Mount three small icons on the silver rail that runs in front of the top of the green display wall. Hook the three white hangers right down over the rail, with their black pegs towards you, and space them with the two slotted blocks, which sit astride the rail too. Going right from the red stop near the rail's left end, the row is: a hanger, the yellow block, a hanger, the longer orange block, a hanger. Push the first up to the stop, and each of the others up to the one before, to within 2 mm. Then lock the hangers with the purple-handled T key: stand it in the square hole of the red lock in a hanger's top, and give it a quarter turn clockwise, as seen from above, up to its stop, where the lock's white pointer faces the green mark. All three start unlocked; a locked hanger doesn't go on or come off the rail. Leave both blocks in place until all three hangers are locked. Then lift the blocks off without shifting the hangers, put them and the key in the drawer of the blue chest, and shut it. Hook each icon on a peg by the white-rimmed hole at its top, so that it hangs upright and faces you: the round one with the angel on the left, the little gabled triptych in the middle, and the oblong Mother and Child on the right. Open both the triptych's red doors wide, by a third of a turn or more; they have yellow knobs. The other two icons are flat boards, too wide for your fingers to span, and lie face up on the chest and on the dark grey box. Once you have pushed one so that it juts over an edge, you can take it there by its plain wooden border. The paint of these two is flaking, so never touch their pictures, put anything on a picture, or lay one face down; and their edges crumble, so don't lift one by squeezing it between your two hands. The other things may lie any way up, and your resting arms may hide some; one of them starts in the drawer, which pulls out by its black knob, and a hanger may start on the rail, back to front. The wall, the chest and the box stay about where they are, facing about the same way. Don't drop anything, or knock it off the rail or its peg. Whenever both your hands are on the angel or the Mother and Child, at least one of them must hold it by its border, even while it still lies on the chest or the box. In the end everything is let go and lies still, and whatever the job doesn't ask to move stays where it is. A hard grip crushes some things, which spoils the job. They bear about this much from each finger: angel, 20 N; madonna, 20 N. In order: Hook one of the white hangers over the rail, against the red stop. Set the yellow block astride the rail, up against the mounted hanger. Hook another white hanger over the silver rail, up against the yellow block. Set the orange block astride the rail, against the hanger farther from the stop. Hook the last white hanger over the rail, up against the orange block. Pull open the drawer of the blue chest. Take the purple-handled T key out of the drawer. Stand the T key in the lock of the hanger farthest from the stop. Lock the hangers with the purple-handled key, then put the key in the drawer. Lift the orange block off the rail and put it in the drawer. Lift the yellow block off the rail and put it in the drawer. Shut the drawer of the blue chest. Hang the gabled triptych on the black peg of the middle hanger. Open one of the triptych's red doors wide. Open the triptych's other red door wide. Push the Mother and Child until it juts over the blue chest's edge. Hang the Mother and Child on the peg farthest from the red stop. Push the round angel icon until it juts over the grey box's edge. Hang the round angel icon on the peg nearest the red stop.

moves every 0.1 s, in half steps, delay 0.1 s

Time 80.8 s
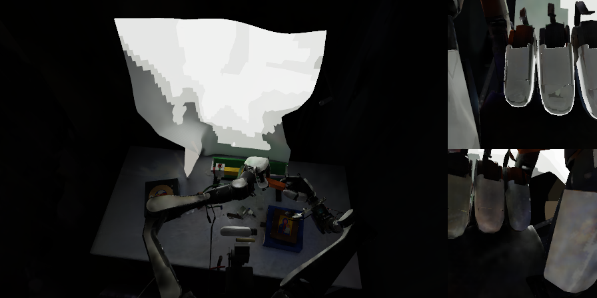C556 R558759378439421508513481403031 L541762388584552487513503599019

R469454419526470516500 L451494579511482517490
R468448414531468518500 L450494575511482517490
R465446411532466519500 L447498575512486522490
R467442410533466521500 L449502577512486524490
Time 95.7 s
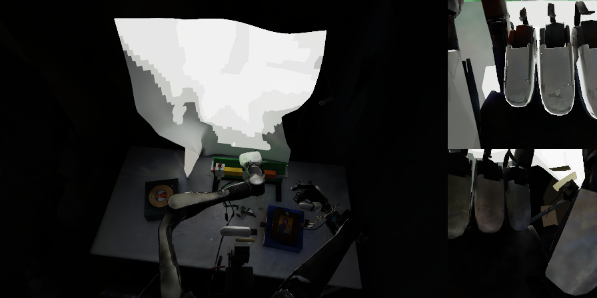C556 R571760367442419498523486404056 L533770402571567522470501595020

L493500501
L494500503
L496500501
L497500500
hold
L496500501
hold
L497500500500498500516
L497500500500498500516
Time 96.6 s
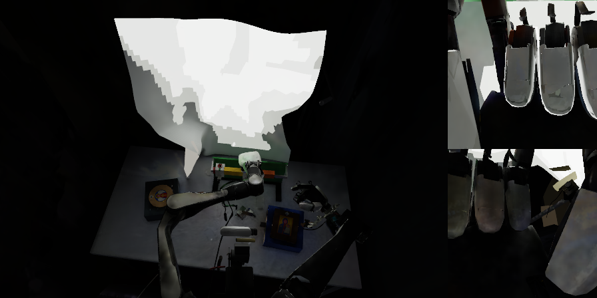C556 R571760367442419498523486404056 L531770402571567522470501595020

L497500500500500500512
L503500500501502499508
L507500499501502499506
L509500497500502500505
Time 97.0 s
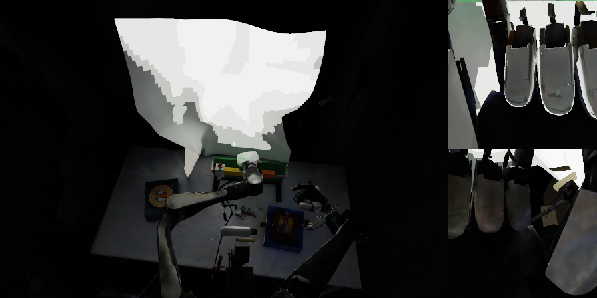C556 R571760367442419498523486404056 L530770403570568523468500595025

L507498499
L504498499
L504498499
hold
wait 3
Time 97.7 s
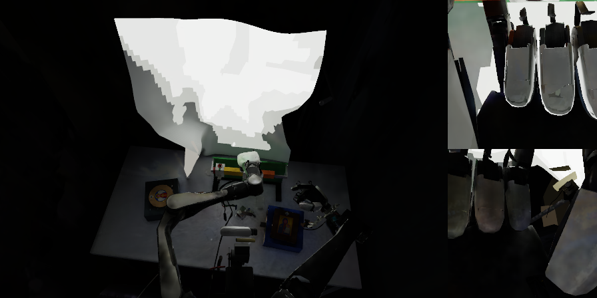C556 R571760367442419498523486404056 L530770402570567523469500595026

hold
R472512499493496493500 L492484500
R445524500486492488500 L484468501
R443522501485492493500 L483464502
R444516496487492493494 L467464501
R435516490488488487494 L458466493
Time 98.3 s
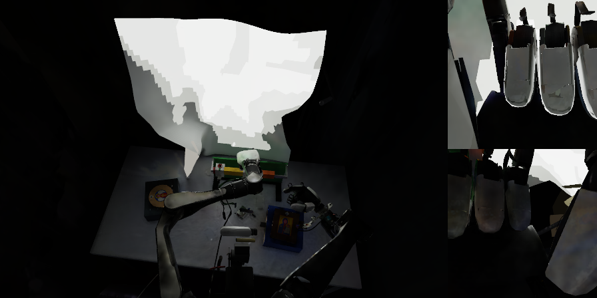C556 R562764367436423501527477407056 L529766402570568522470500595026

R428514486486486488500 L451466492
R455506493492494494500 L463476496
R456504486493492493500 L455482488
R444508476493484487500 L443482477
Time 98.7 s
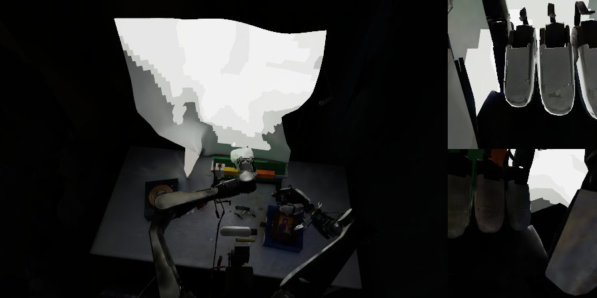C556 R551768365430428501532468411055 L522760400570567522470500595026

R431508469492480483500 L429478471
R434504466495482483500 L420480471
R440502463496482484500 L420482468
R443502460496482484500 L422486467
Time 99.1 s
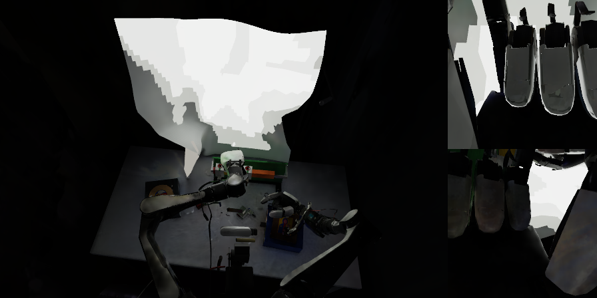C556 R541770360423436495537461416055 L513757395570568522470500595026

R450504459499482484500 L422488467
R453502456500482483500 L422490467
R456502456503482483500 L423490466
R461502457503482483500 L423490466
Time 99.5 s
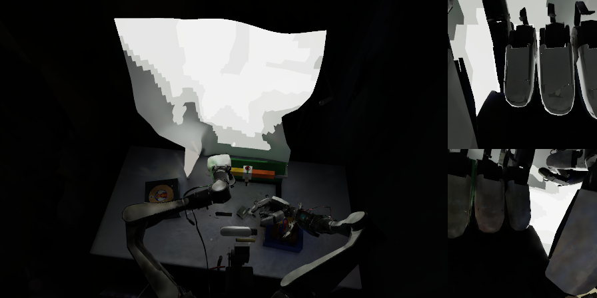C556 R530772350417447483544455422055 L498755387570568522470500595026

R466504455506482483500 L422490464
R468504458506484483500 L423492466
R473504460506484483500 L423492466
R476506460509482483500 L423492466
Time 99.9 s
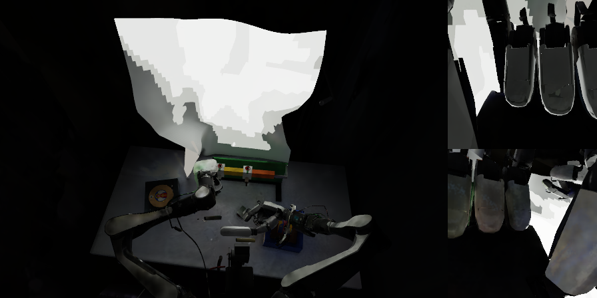C556 R524774342414459471547452426055 L485753381570568522470500595026

R478508460509484483500 L423492466
R482508464512484483500 L423492466
R485510464512484483500 L423492466
R487508469512486483500 L426492466
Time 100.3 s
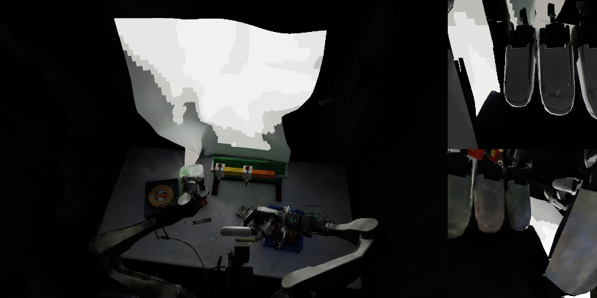C556 R520777335413473458550452428055 L472752374570569521471500596026

R488514464515482481500 L451494478502496496500
R491518462519480476500 L478496491502496496500
R495520466520480475500 L493500498
R498520472522480476500
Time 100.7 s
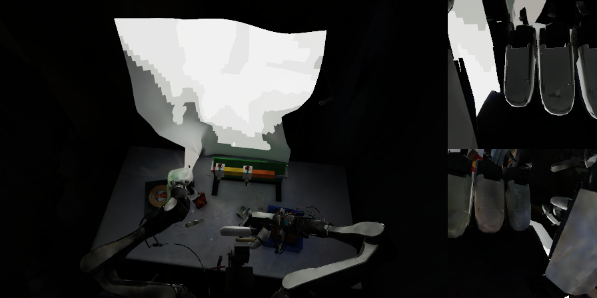C556 R519781328417492445552452429055 L464751371570568523469500595026

R500522480525482477500
R503522486525482477500
R506522492526484478500
R506520497526484478500
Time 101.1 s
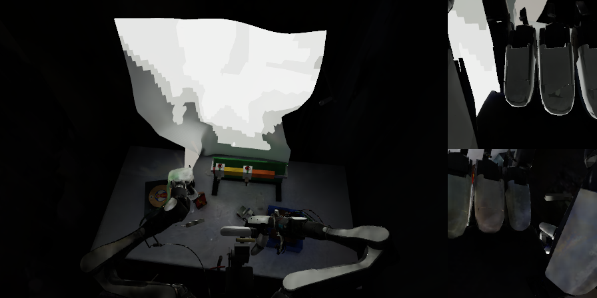C556 R521786325426516435554456428055 L465751371570567523469500595026

R507520502526484478500
R507520510527486479500
R510520516527486479500
R508518520529486481500
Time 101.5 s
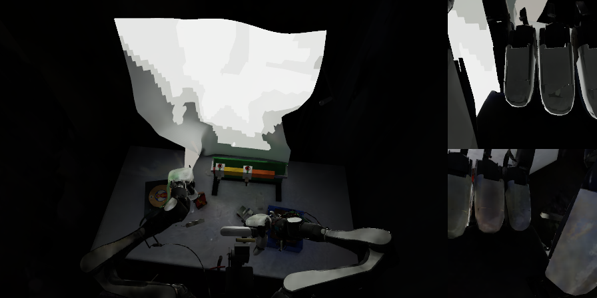C556 R523791327438540433554461426055 L465751371570567523469500595026

R506516527530486480500
R506516530530486480500
R505514534529486481500
R503512538530486482500
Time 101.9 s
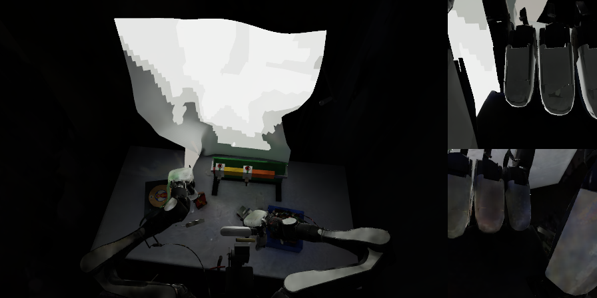C556 R526795333452563438556468424055 L465751371570567523469500595026

R500510544533486482500
R499510545530488482500
R496510548530488482500
R493508554532488484500
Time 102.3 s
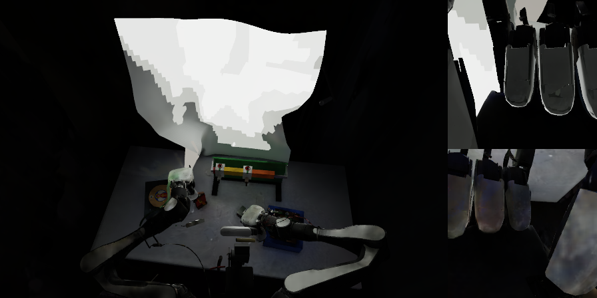C556 R528797342468581451560477423055 L465751371570567523469500595026

R487508556532486484500
R487508559532486484500
R479510562533486485500
R474510560533486485500
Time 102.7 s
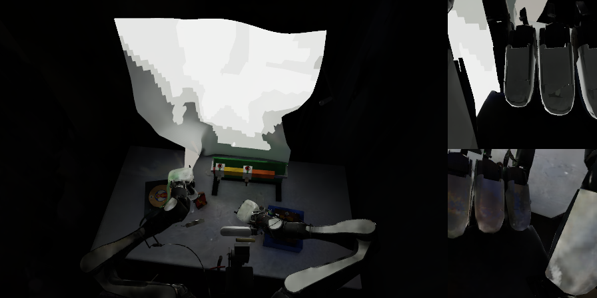C556 R526799353482593468566488426055 L465751371570567523469500595026

R469514552527488485500
R469516540522490488500
R471514533519490491500
R483508519511494495500
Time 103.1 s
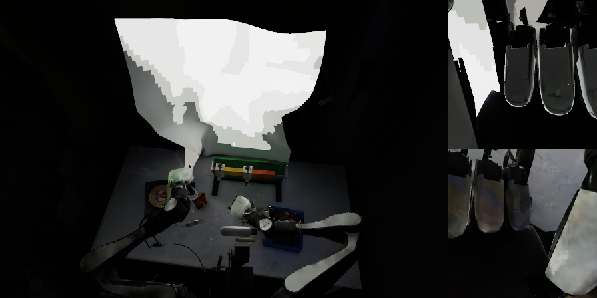C556 R521800364493599486571495430055 L465751371570567523469500595026

R486508514509496497500
R486508514510494496500
R486508514509496495500
R486508511506496497500
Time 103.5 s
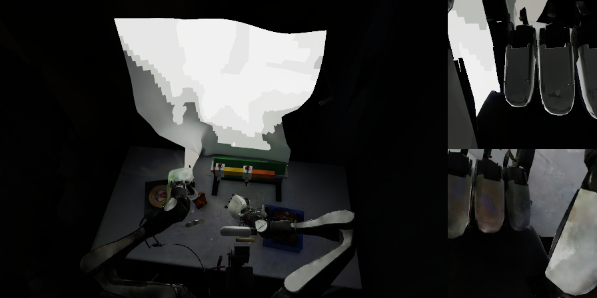C556 R518802367497600493574498433055 L465751371570567523469500595026

R486506511506496497500
R490506510507496496500
R488506508506496497500
R490506507506498497500
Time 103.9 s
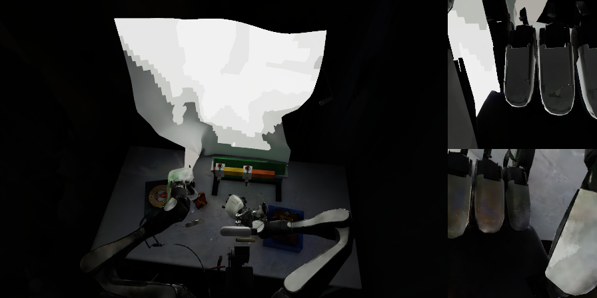C556 R516803369499600497576499435055 L465751371570567523469500595026

R494502506
hold
hold
hold
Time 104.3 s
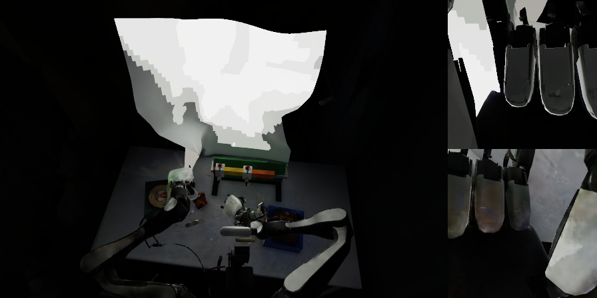C556 R515803370500600499576499435055 L465751371570567523469500595026

hold
R500516503
R499528501500498500500
R501536499
R501522499
R500518500
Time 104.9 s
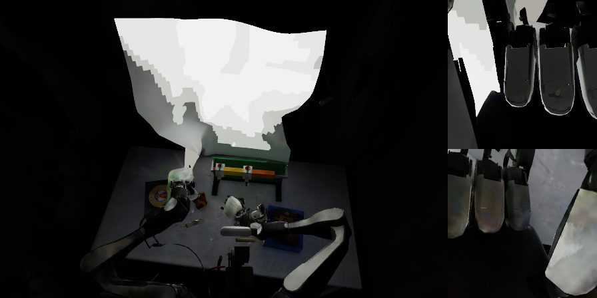C556 R515807370500600500576500435055 L465751371570567523469500595026

R500516500
R501518499
R501518499
R500516500
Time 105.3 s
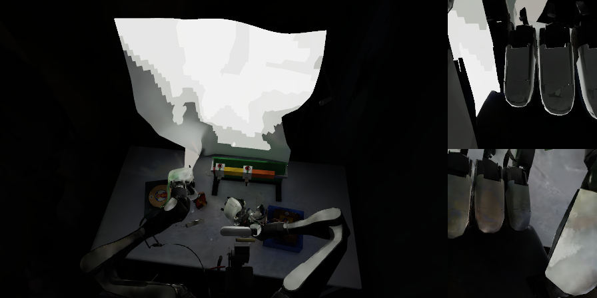C556 R515811370501600500577499436055 L465751371570567523469500595026

R499518499
R500512500499498501500
R500506500499498501460
R503502500500500500460
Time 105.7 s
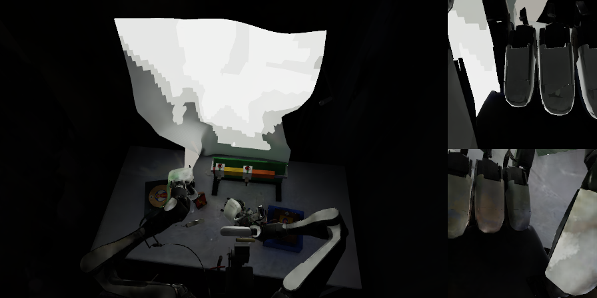C556 R515813370500600499577500436054 L465751371570567523469500595026

R503502500500500500460
R501502499500500500467
R501500499500500500467
R500500500500500500467
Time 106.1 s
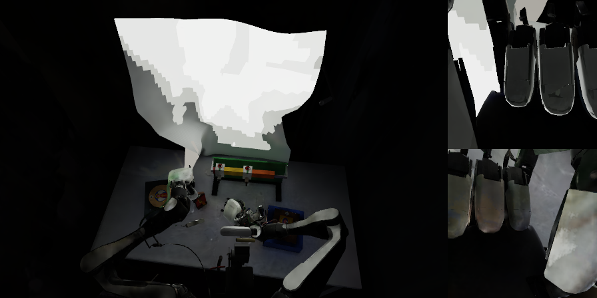C556 R514813370500600499577500437036 L465751371570567523469500595026

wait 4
R501478501
R503454500
R528432518496514501490
R540420531493524507490
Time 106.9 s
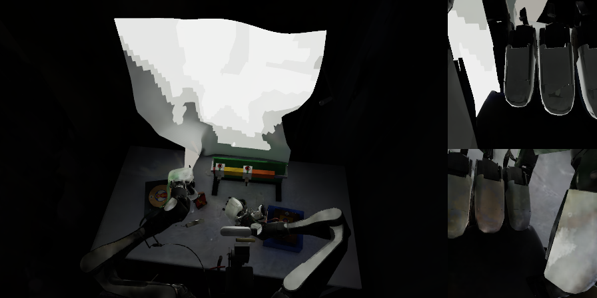C556 R517810370501600497575497434036 L465751371570567523469500595026

R554416534490530512490
R562416530487530515490
R553422518487526521490
R544428511487522524490
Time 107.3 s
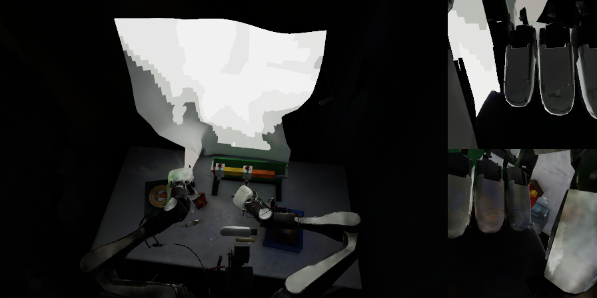C556 R527796374491599486561494421036 L465751371570567523469500595026

R534436504485518528490
R527440502486518532490
R523442503489516532490
R518446505491514534490
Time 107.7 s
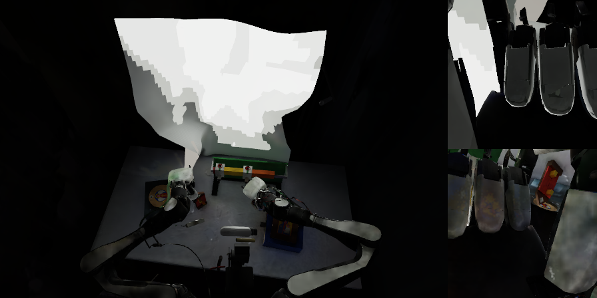C556 R532785373469592476551495414036 L465751371570567523469500595026

R514448506495514535490
R512450510495512535490
R518452513495512535490
R517450517496514537490
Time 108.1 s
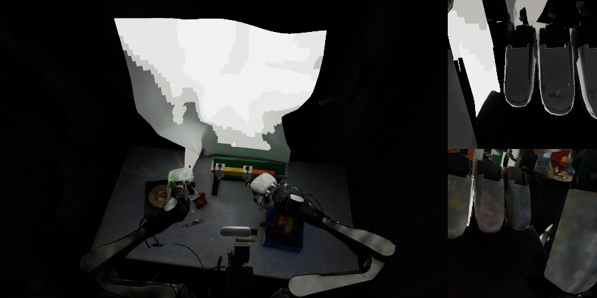C556 R533776372446580473545501411036 L465751371570567523469500595026

R523450525499514537490
R525450526499512537490
R530452529499512537490
R535454531498514535490
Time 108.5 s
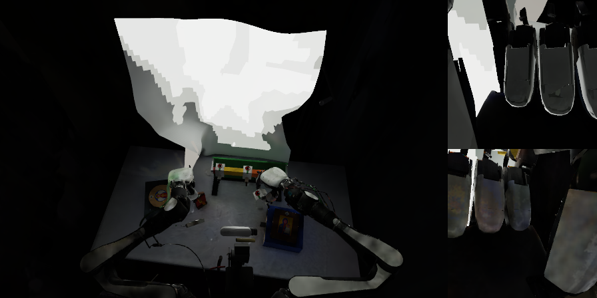C556 R536767376425562477536509407036 L465751371570567523469500595026

R542458535498514535490
R544458538499514537490
R553464544498516535490
R557470545498518532490
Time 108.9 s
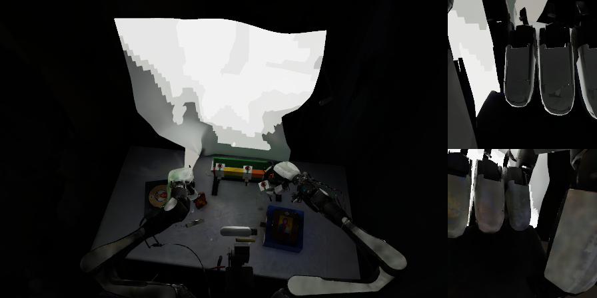C556 R542759382410539482524514404036 L465751371570567523469500595026

R561480550494518531490
R560488551492518530490
R554502554491520525490
R541510543491516520490
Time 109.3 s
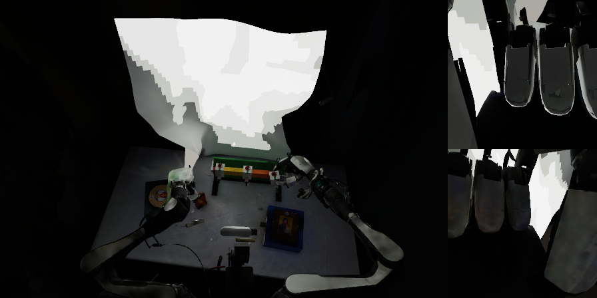C556 R553755391402516494508512401036 L465751371570567523469500595026

R530514535491512514490
R515508522497506508490
R511508517496506507490
R510508516497506508490
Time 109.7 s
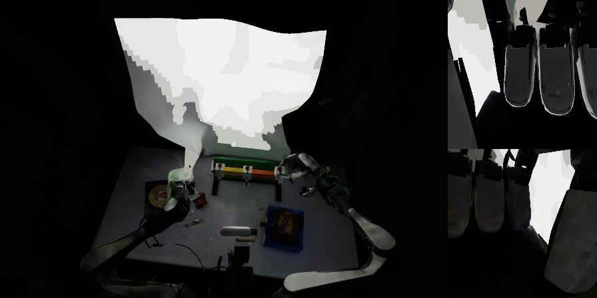C556 R558757396400507501499506400036 L465751371570567523469500595026

R512508516496508507490
R510508513497506506490
R508506512497504506490
R507506510497504506490
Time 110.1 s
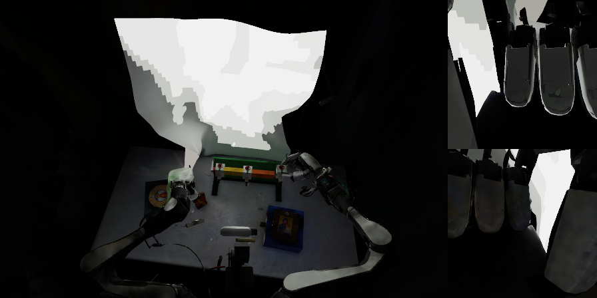C556 R561759399400503506495503400036 L465751371570567523469500595026

R508506512497506506490
R507504510497504506490
R503502506
R500500506
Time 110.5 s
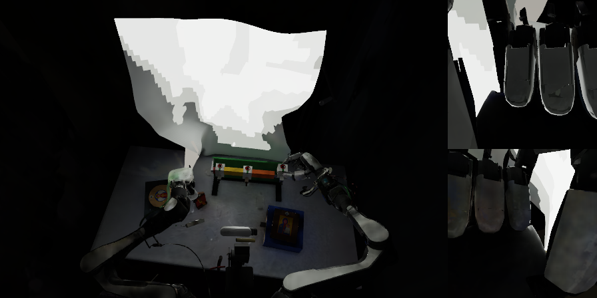C556 R562760401400500509491500400036 L465751371570567523469500595026

R497498503
R499498501
hold
R499496501
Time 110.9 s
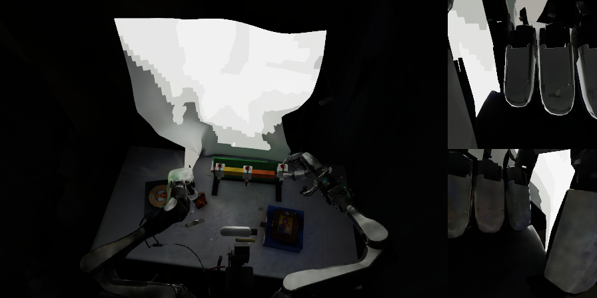C556 R562760401400500508492500400036 L465751371570567523469500595026

R499496501
hold
R497498500503502500490
R497498500506502500490
R493498496506500500490
R494500497507500499490
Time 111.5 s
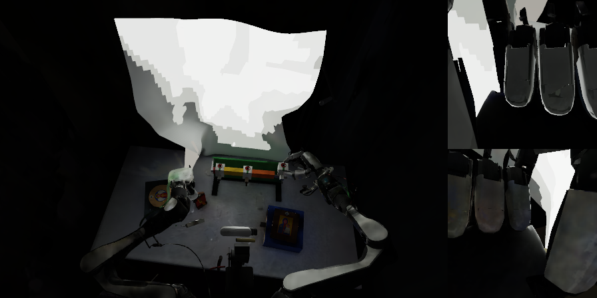C556 R563759402401500510490503401036 L465751371570567523469500595026

R494512497
R496524498
R496534498
R494536500
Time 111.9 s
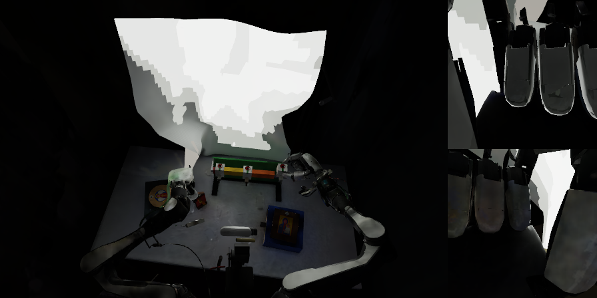C556 R562761401401499510490506401036 L465751371570567523469500595026

R499532501
R499524501
R501520501
R501512501
